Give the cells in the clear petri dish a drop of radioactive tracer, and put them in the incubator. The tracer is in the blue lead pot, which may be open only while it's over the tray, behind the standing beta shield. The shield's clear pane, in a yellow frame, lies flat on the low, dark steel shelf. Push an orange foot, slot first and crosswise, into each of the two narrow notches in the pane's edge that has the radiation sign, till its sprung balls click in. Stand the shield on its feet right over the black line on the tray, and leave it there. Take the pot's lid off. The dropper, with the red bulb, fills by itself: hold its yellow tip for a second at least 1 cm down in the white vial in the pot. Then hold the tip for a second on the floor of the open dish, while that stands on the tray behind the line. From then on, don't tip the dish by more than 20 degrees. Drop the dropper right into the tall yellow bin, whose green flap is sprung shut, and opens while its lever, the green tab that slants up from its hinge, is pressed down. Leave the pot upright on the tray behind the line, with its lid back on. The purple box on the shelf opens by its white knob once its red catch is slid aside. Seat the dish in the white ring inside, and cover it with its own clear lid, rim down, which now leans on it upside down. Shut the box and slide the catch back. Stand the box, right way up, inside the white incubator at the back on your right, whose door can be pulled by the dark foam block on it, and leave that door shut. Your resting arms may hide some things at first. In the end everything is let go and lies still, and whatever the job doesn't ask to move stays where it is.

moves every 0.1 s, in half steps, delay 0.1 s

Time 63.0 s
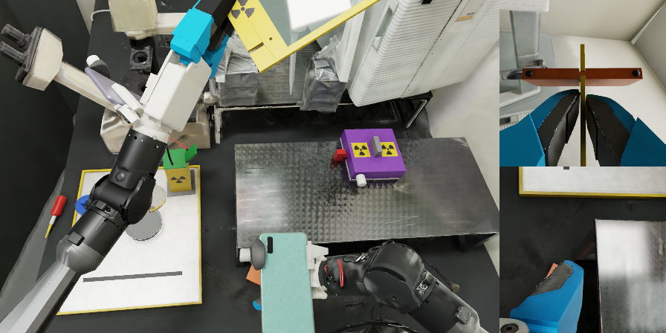C559 R515681290453587515506486599068 L497572367542454578469412464005

R532560487477522491500 L492478490
R538564488479524489500 L494480491
R541562490480524487500 L497482489
R539556491481522488500 L499482490
R540550492486520489500 L499484490
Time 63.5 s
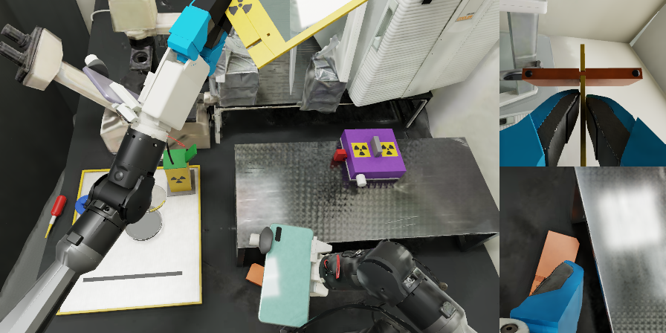C559 R522690293461591514524495597068 L496571367541453578467412465005

R536544491487516490500 L499484490
R532540489487514490500 L499486490
R524534487488510493500 L499486490
R519530484490506494500 L499486490
R516526482490504494500 L499486490
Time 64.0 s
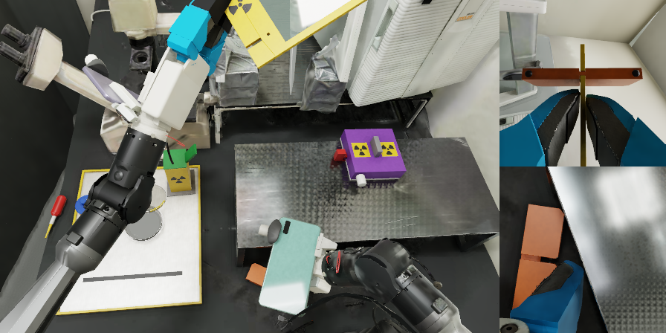C559 R528695295466593516535497594068 L496571367541453578467412464005

R515526479490504494500 L499486490
R517526480489504495500 L501486491
R517526480489504495500 L499486490
R515526479490502494500 L501486491
R511526474489500495500 L501488491
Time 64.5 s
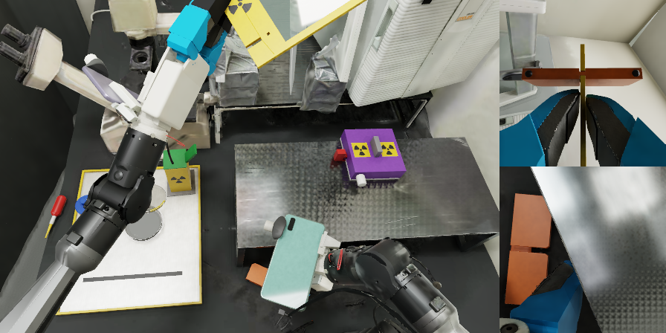C559 R531697297469594516540497592068 L496571367541453578467412464005

R513526475489502495500 L501488491
R515526476489502495500 L501488491
R510522476490500496500 L501488491
R506518475490498496500 L501488491
R501516475492498498500 L501490491
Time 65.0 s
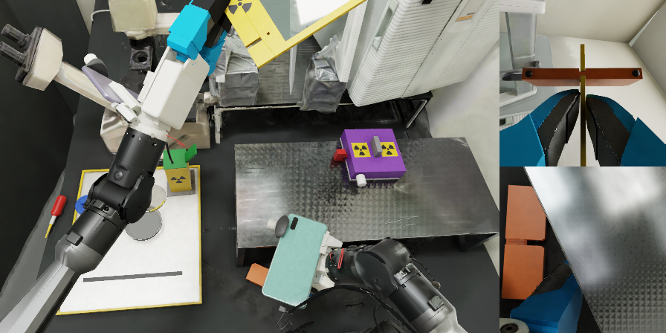C559 R532699297470594516543498590068 L496570367541453578468412464005

R501516475492498498500 L500492493
R501516475492496498500 L501494494
R504518474490496496500 L502494497
R502518473490496496500 L502496497
R501516472490496496500 L502496497
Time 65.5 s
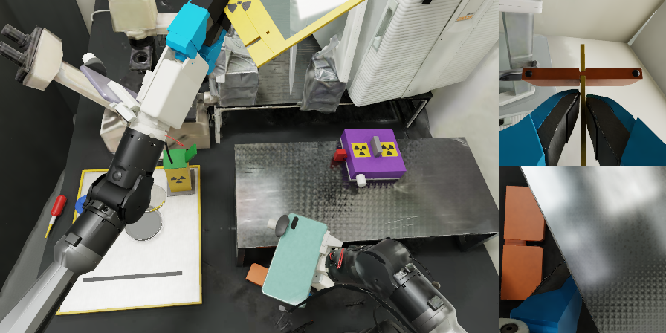C559 R532699297470594516543498590068 L496570366541452578468413463005

R501516472492496498500 L502498497
R502516473492496498500 L504498498
R502516473492496498500 L502498497
R503516472490496496500 L502498497
R503516472490496496500
R502516473490496496500
R502516473490496496500
R502516473492496498500
R502514473492496498500
R501516472492496498500
R502516471490496496500
R502516473490496496500
R505530473490496496500
R509552470491494495500
R511562467494494494500
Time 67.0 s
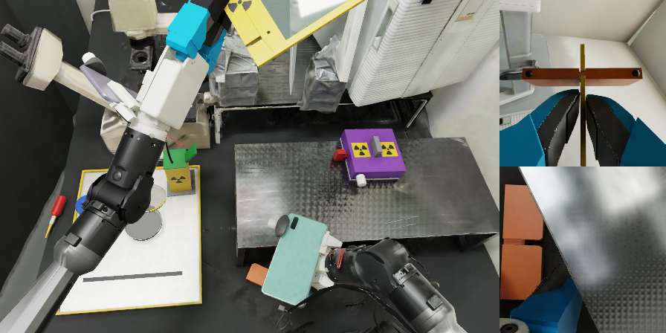C559 R533700297471594516544498590068 L496569366541452578467413463005

R507548469493494496500
R505530473493494496500
R501518475492494498500
R501514475492496498500
R502514473492496498500
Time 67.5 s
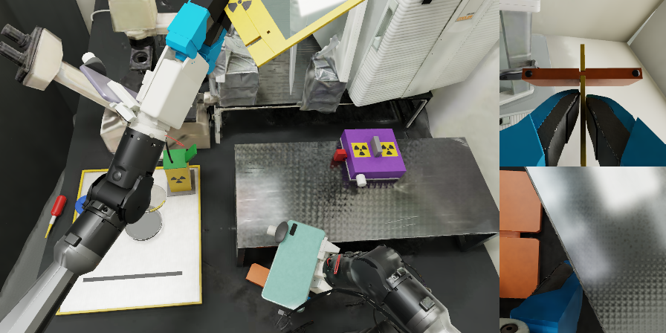C559 R534705297472595516543497590068 L496569366541452578467413463005

R501514472492496498500
R501516472492496498500
R502516473492496498500
R502516473492496498500
R503516472490496496500
R503516472490496496500
R503516472490496496500
R501514472492496498500
R501514472492496498500
R502524471492496498500
R503534469490496496500
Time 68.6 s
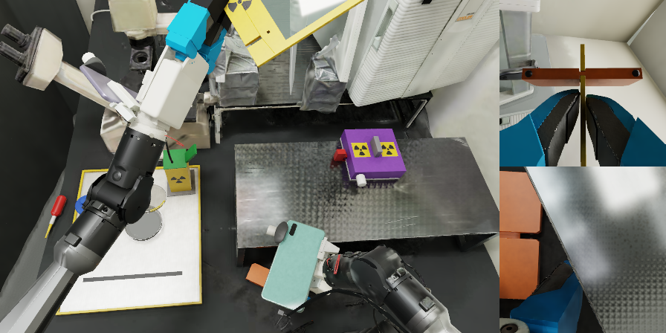C559 R534705297472594517543497590068 L496569366541452577467413463005

R502542466490496496500
R501544463492494498500
R500542465492496498500
R500538465492496498500
R500528469492496498500
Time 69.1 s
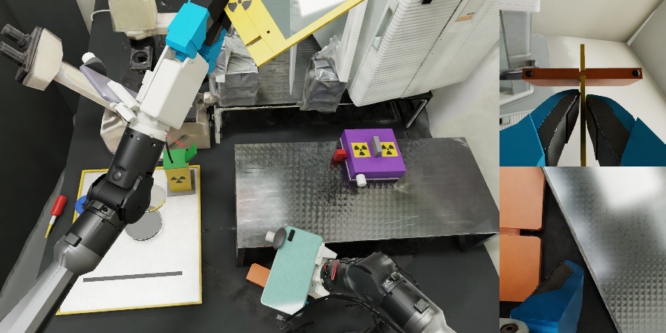C559 R533710295471594517543497590068 L496569366541452577467413463005

R503522472492496498500
R503518472490496496460
R503518472490496496460
R503516472490496496460
R503516472492496498460
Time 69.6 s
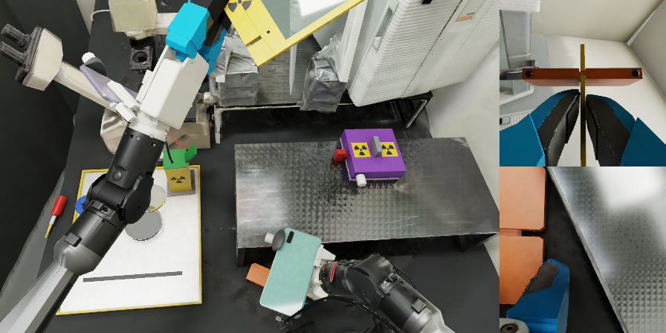C559 R533712295471594517543497590041 L496569366541452577467413463005

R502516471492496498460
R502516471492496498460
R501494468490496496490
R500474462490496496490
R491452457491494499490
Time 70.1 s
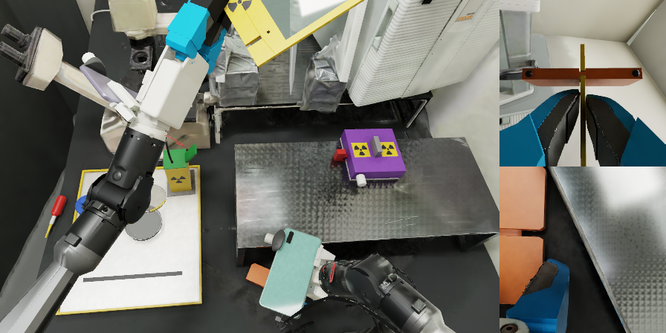C559 R533711295472595516543498590041 L496569366541452577467413463005

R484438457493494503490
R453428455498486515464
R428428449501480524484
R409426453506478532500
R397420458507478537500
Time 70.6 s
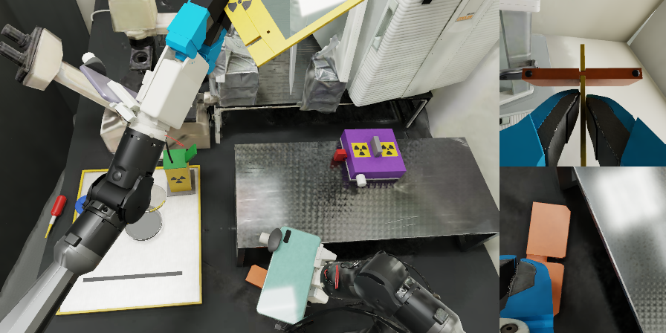C559 R525697291463591517537498593000 L496569366541452577467413463005

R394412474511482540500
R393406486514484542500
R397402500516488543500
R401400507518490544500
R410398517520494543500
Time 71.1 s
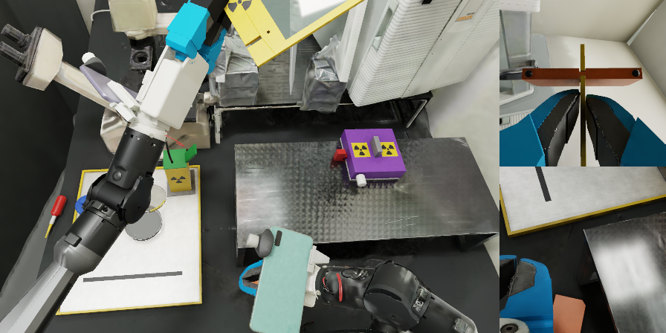C559 R507681291441578522529496596000 L496569366541452577467413463005

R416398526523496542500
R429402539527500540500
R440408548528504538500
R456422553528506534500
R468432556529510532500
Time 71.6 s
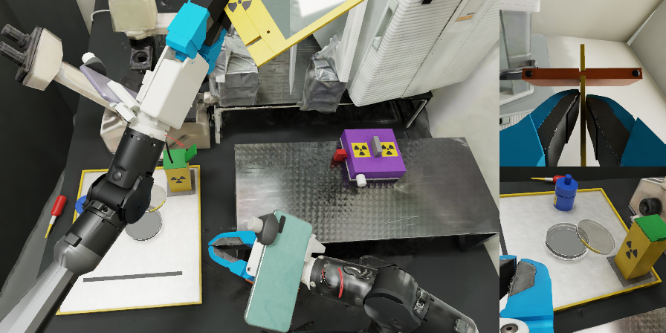C559 R490659303421549538534484593000 L496569366541452577467413463005

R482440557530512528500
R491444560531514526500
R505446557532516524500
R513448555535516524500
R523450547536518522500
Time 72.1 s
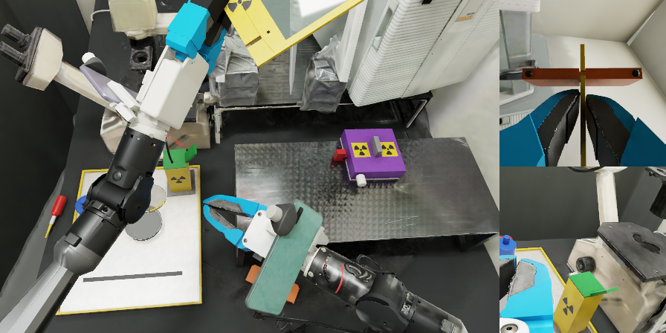C559 R488646317419524554548474584000 L496569366541452577467413463005

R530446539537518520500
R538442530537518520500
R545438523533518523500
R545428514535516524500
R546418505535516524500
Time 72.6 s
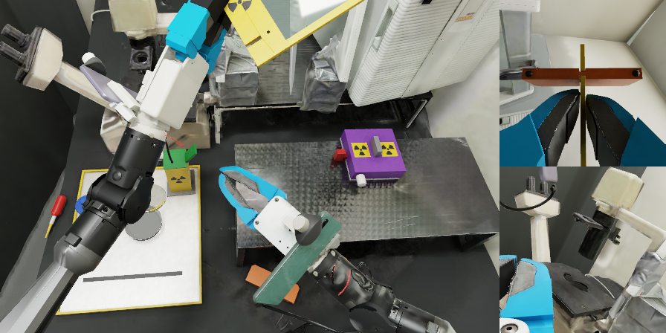C559 R496632328428493569566461565000 L496569366541452577467413463005

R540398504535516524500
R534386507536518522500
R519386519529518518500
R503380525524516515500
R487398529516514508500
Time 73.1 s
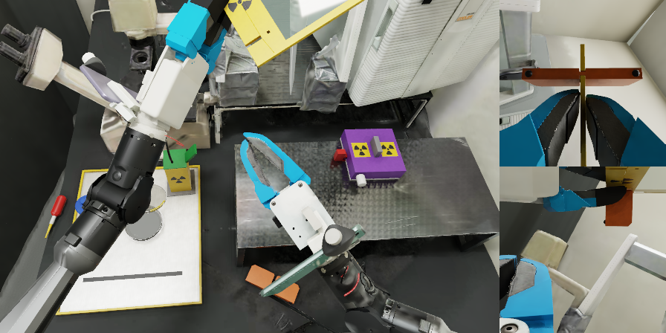C559 R504610331440465572579459546000 L496569366541452577467413463005

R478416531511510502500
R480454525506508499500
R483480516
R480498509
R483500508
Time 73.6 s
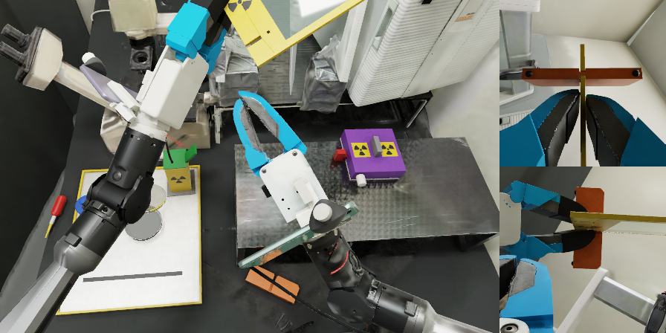C559 R502593337447456573584459535000 L496569366541452577467413463005

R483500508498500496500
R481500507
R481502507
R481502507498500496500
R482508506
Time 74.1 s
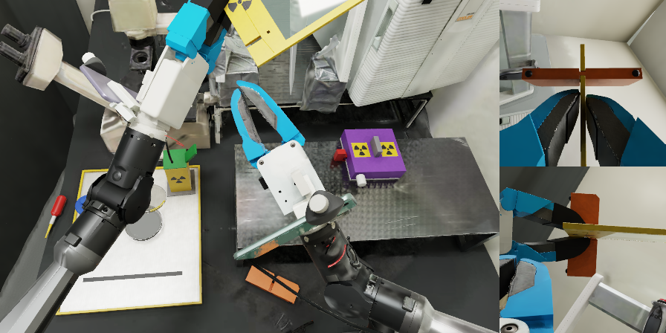C559 R501589338449455573584458534000 L496569366541452577467413463005

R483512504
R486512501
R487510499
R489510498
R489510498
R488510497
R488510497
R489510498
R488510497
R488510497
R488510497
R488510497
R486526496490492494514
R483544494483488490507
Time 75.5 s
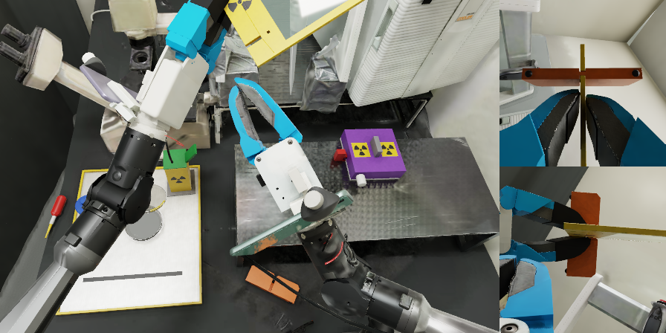C559 R500590339448456573584457533002 L496569366541452577467413463005

R480570490474482482506
R480584483469480478500
R477598476465478476510
R474604470465478474508
R478584475470482479500
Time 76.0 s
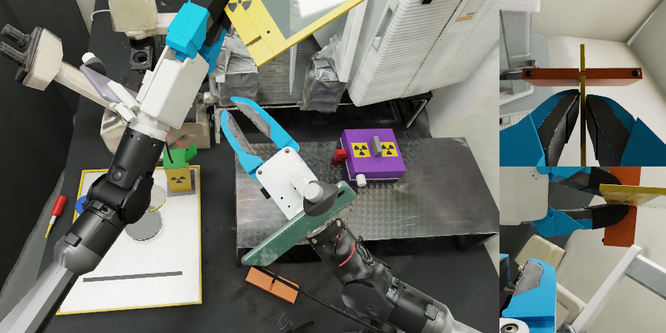C559 R498602337437475574575455549014 L496569366541452577467413463005

R481580470472482480508
R483576466470484479508
R488560469475486483500
R488566467474486482508
R491574461469486481508
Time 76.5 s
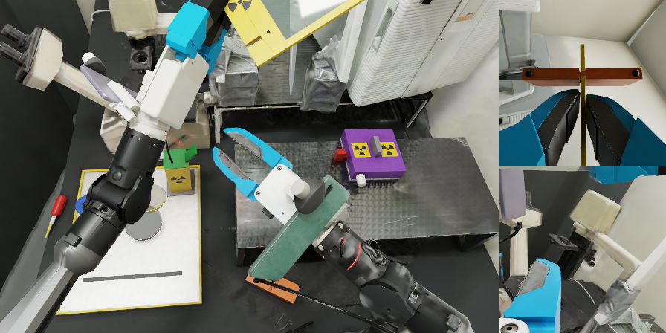C559 R495618333428499569562456564025 L496569366541452577467413463005

R490560466473488486500
R493564458470488484508
R494568452467488482507
R497556458472490485500
R501560453471490482508
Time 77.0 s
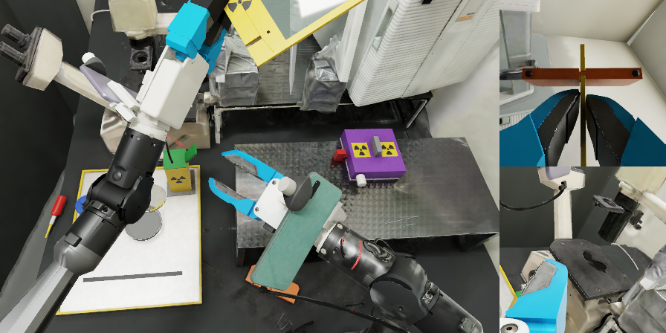C559 R494631326425521562552463577037 L496569366541452577467413463005

R504566448469490478508
R503558453474490482500
R508564449472490480507
R510572442470490477507
R507564443470490479500
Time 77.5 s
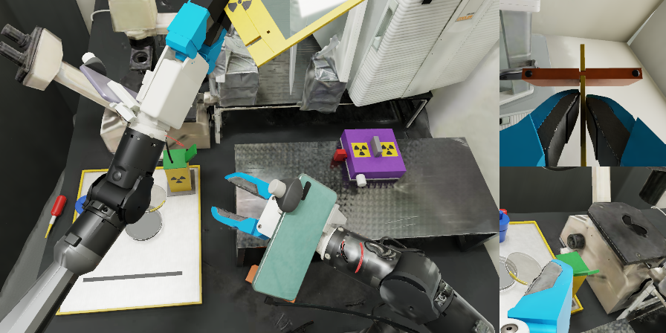C559 R496640318425540553544470585049 L496569366541452577467413463005

R510566438468490480508
R516570432469490478508
R514566431470490479500
R518568429468492480508
R524568426469490478508
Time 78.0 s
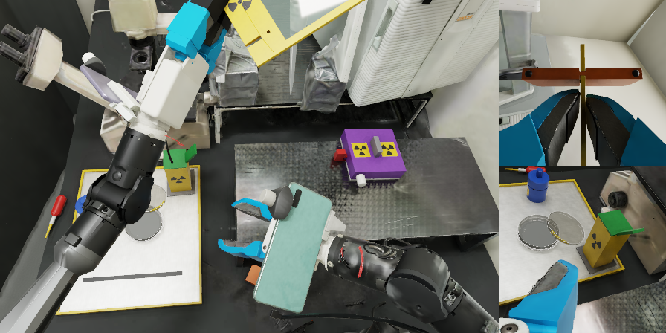C559 R499651308430558541537480591060 L496569366541452577467413463005

R529570422469490478500
R534574422470492477505
R535574423470494479500
R539574425471496478500
R534564441477496481500
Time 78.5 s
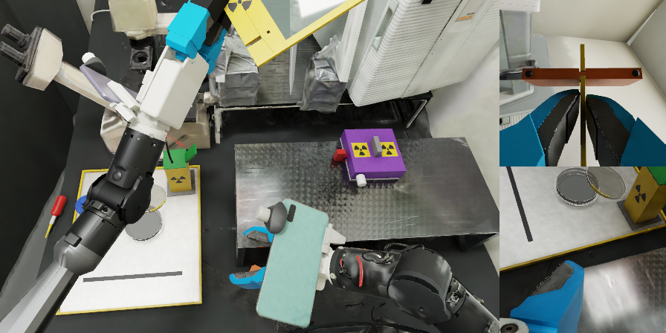C559 R505661296437572528532492594069 L496569366541452577467413463005

R541572448478498479500
R548580452479498477500
R555590452476500474500
R547572458480500479500
R549570469484502481500
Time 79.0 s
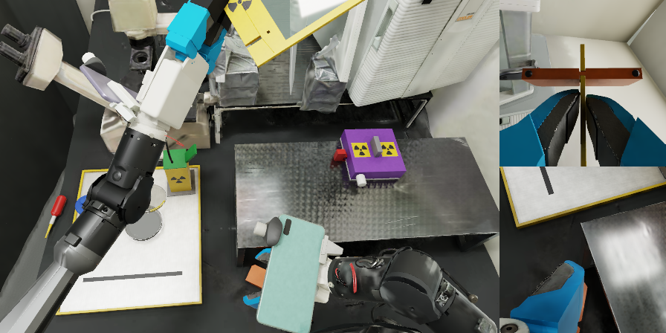C559 R513673289447583518531499595069 L496569366541452577467413463005

R556576481486506477500
R563586485485506474500
R551568482488504478500
R551564489489504479500
R550560495489504479500
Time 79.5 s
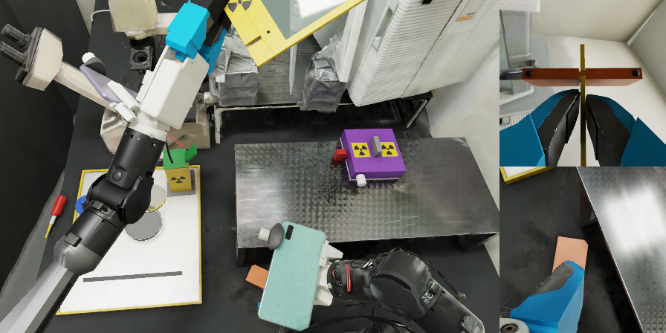C559 R521684289457589516536501593069 L496569366541452577467413463005

R549560497489504479500
R542550493492502483500
R537544490492502486500
R531540491491502488500
R525532490492500490500
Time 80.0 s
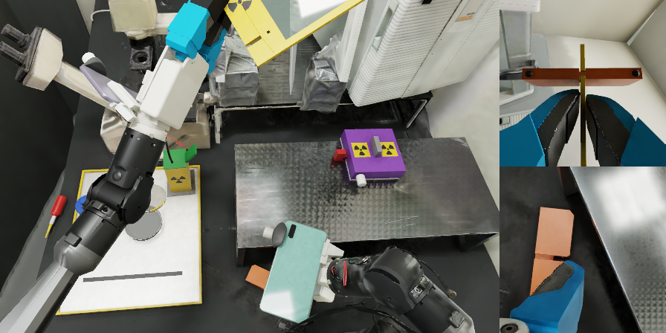C559 R528691291465592516540499592069 L496569366541452577467413463005

R522528490494500491500
R519528488494500491500
R516524486493498493500
R517526487493500493500
R519526488493500493500
